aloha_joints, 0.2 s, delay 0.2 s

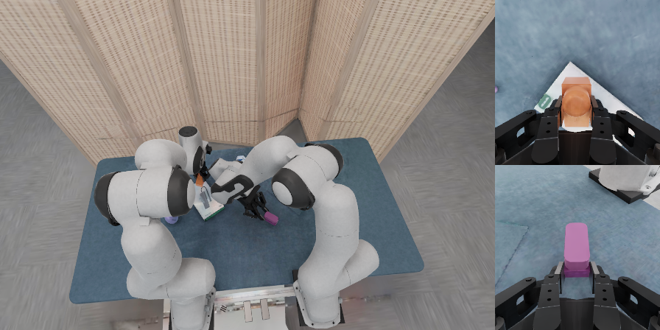R joints 20 28 20 -123 -19 100 133, 297 -61 62, -44 -61 -66, -82 57 2, 29. L joints -1 9 -2 -139 2 146 -32, 481 224 105, -4 2 -100, -32 -95 -1, 28. Camera -147 21 1190, 53 -2 -85, -6 -100 -1
[-0.015, 0.159, -0.044, -2.429, 0.042, 2.550, -0.556, 0.33, 0.346, 0.496, 0.349, -2.155, -0.335, 1.751, 2.328, 0.34]

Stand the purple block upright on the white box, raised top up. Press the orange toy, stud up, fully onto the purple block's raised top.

[-0.027, 0.063, -0.018, -2.506, -0.026, 2.503, -0.895, 0.00, 0.449, 0.499, 0.391, -2.160, -0.557, 1.743, 2.222, 0.00]
